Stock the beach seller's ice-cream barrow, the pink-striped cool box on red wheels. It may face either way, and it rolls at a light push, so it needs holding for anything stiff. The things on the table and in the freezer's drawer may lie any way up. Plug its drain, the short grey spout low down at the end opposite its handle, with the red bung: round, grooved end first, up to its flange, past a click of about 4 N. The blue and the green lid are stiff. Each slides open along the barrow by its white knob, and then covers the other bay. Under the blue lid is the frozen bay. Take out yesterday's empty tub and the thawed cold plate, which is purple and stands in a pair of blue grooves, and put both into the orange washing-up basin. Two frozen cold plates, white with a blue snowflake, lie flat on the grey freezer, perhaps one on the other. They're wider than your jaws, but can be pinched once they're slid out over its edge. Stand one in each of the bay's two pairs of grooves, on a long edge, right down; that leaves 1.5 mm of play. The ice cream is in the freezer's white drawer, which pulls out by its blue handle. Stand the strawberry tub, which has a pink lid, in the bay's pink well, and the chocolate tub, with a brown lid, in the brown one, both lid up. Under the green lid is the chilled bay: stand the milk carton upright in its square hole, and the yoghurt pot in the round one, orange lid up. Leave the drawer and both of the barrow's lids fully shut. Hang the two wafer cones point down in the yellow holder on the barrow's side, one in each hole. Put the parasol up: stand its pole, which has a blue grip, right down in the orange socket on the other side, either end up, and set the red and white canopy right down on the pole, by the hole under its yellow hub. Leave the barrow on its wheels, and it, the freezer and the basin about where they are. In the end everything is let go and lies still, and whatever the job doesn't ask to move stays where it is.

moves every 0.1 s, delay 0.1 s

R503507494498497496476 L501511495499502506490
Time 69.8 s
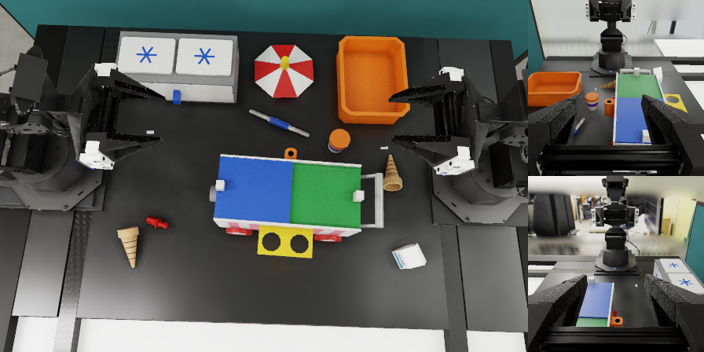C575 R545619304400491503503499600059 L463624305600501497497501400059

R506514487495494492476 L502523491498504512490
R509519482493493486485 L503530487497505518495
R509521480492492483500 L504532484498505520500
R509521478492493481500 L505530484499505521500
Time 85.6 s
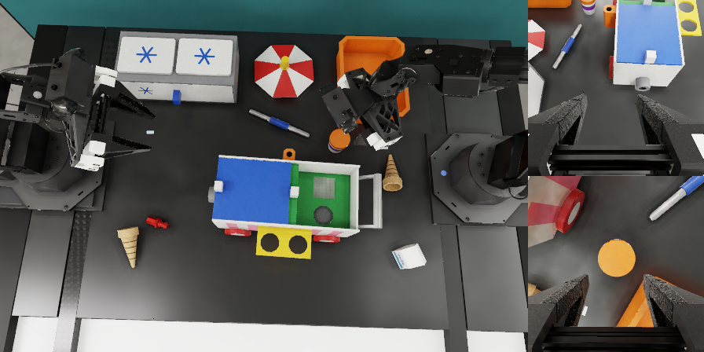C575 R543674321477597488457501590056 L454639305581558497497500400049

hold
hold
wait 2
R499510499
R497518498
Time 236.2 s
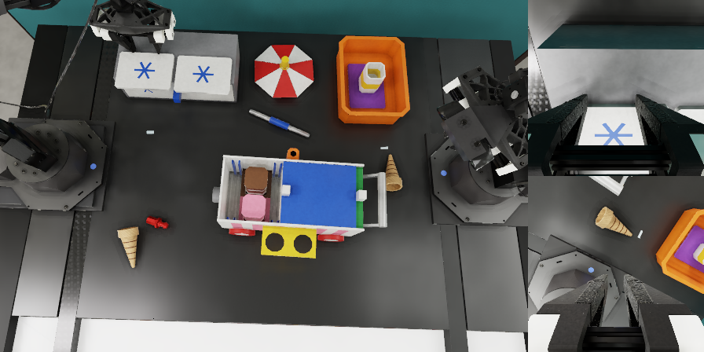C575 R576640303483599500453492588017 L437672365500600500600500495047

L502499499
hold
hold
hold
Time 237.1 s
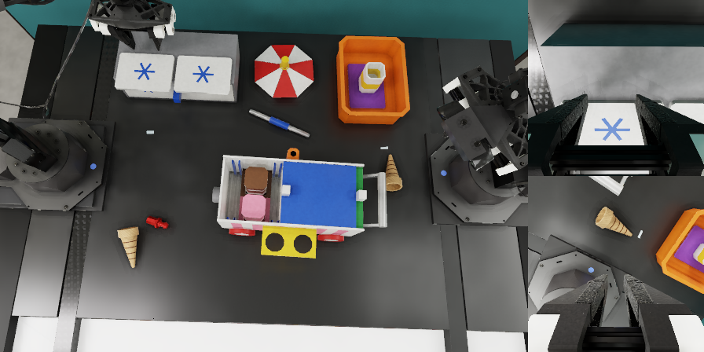C575 R576640303483599500453492588017 L437666367496600502600504492043

L500473504513512510478
L501476500515514512487
L500478499515513512500
L498480497516513512500
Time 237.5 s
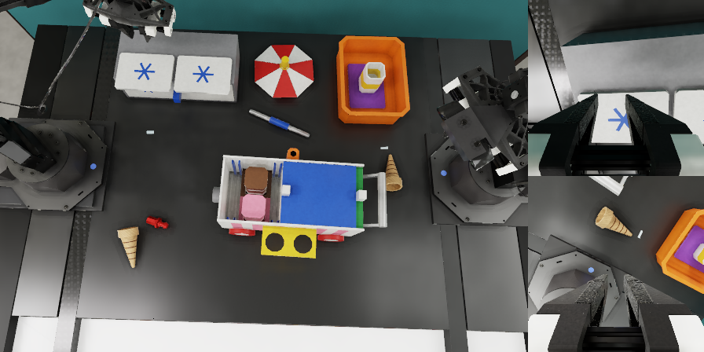C575 R576640303483599500453492588017 L437660366485597517596518479026

L497483494516513512500
L495488491515513513500
L494491489515513514500
L494493488515513514500
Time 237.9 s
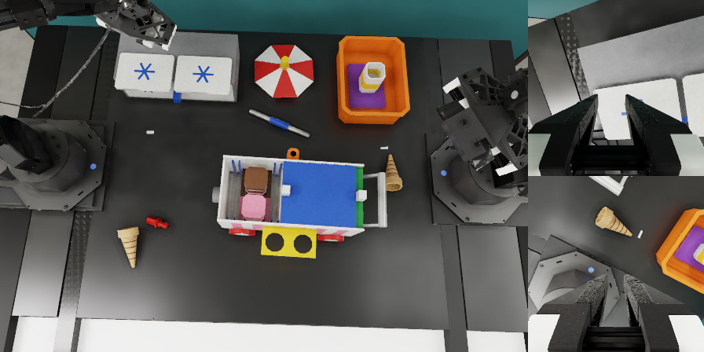C575 R576640303483599500453492588017 L436655363476590537588536469026

L494494487515513514500
L494497486515513514500
L494499485515513514500
L494501485515513514500
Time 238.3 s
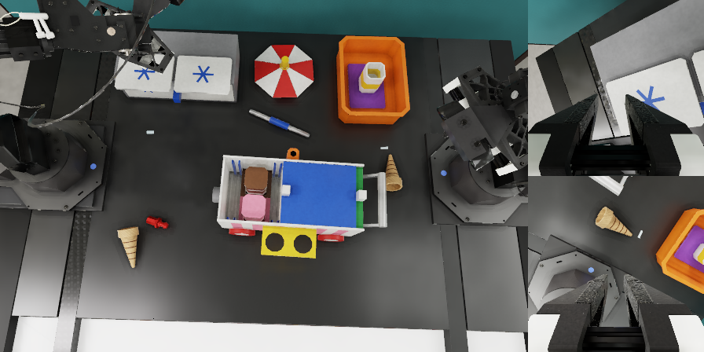C575 R576640303483599500453492588017 L435654356471576558573557463026

L494502484515513514500
L494503484515513514500
L495504484516514514500
L495507485516513514500
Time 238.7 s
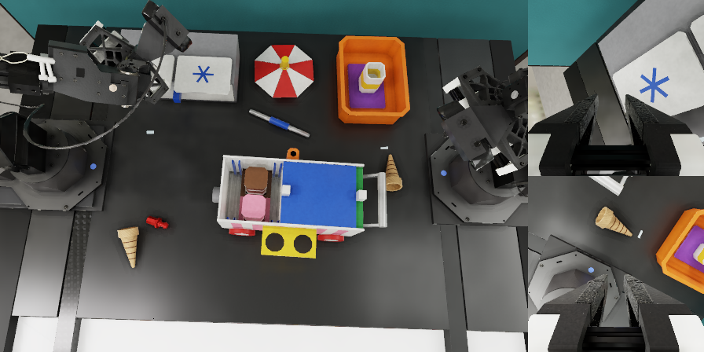C575 R576640303483599500453492588017 L433655350472560575558573463026

L495509485516513515500
L495510485516513516500
L496511485516513516500
L496513486516513515500
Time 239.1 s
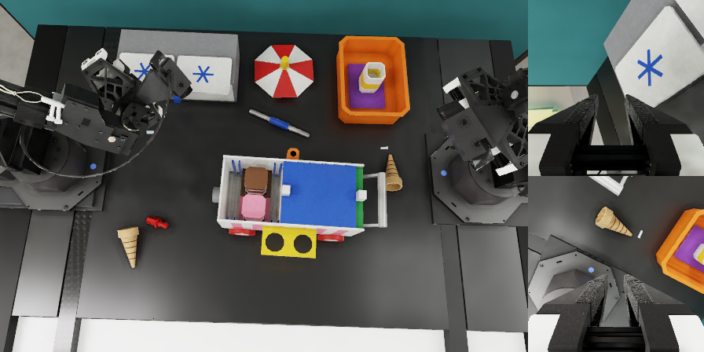C575 R576640303483599500453492588017 L432659343478542588539586468026

L496513487516513515500
L496514489517513515500
L496515489517513515500
L497515492516513514500
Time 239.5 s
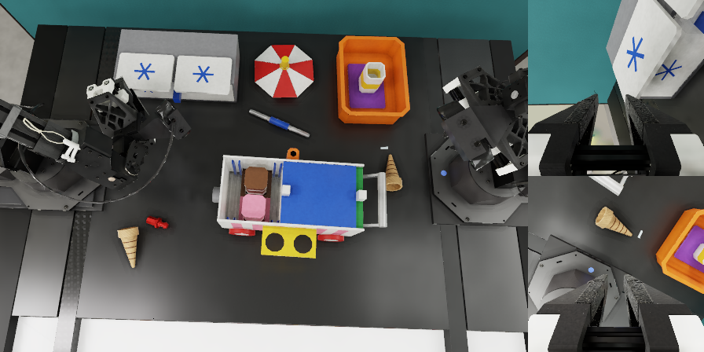C575 R576640303483599500453492588017 L431664339488524596521596479026

L497513494514512513500
L497510497512509510500
L498509499510507508500
L497508500509506508500
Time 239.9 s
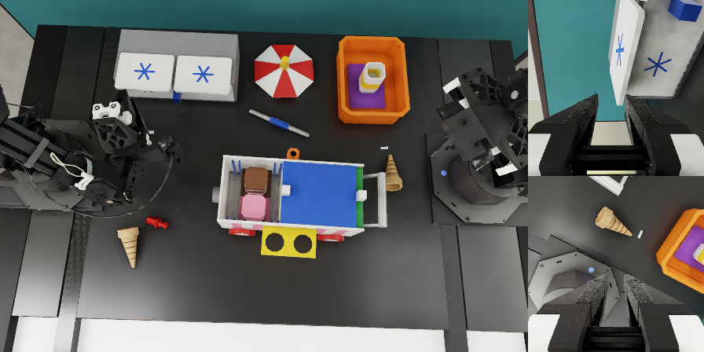C575 R576640303483599500453492588017 L431668337497512599509599489026

L497507501509505508500
L497505501508505506500
L497505502507504506500
L497506502508505506500
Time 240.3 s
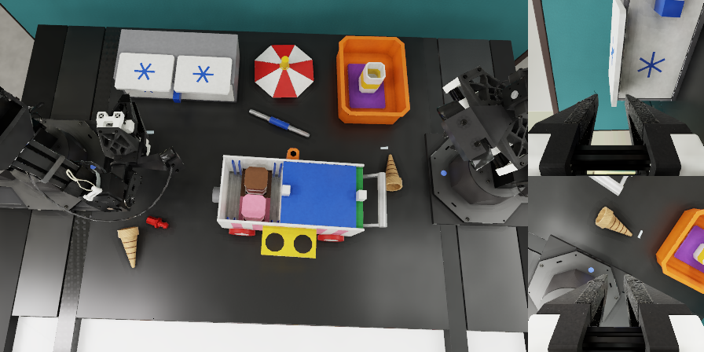C575 R576640303483599500453492588017 L431670336502506600504600494026

L497504502506504505500
L497501502505502504500
L497499502503500502500
L497499503503500502500
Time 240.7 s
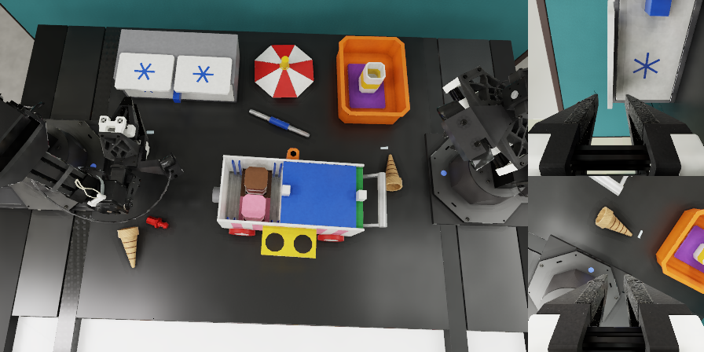C575 R576640303483599500453492588017 L431671336505503600500600497026

L497498503
L497498503503500501500
L497498502
L498499501
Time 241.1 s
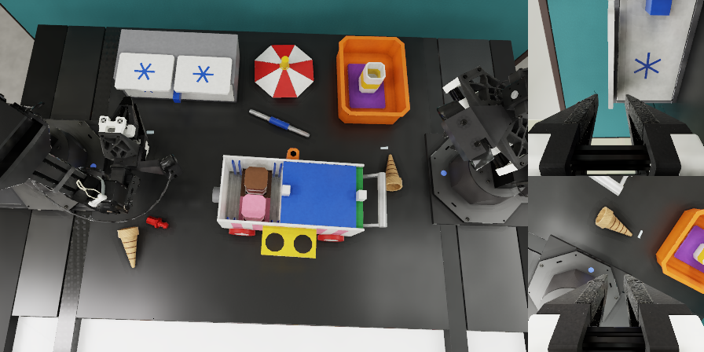C575 R576640303483599500453492588017 L431671337505501600500600499026

hold
hold
hold
L499500507
L499500512
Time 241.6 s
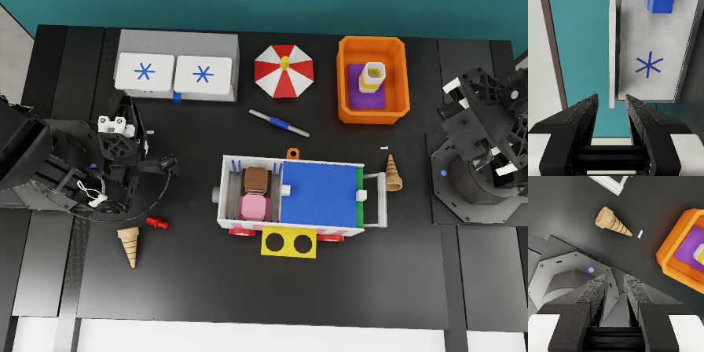C575 R576640303483599500453492588017 L431671337506500600500600500026

L499500515
L500500513
L500500509
L500501508
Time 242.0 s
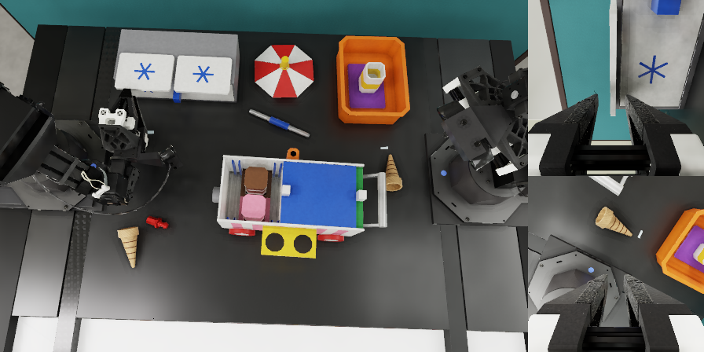C575 R576640303483599500453492588017 L431671342505499600499600501026

L500501508
L500501510
L500501509
L499500506
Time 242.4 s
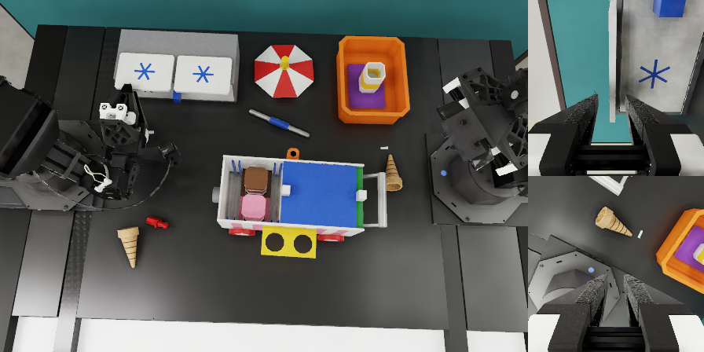C575 R576640303483599500453492588017 L431671344505500600499600500026

L500500502
hold
hold
L500500501499500500474
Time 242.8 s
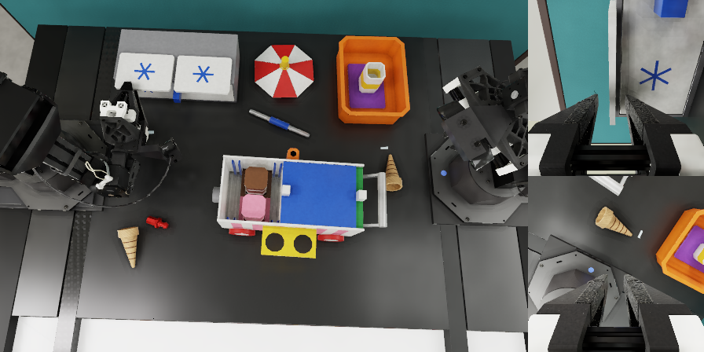C575 R576640303483599500453492588017 L431671344506500600499600500019

L500500501499500500474
L500500501500500500487
L500500500500499500495
L500500500500500500495
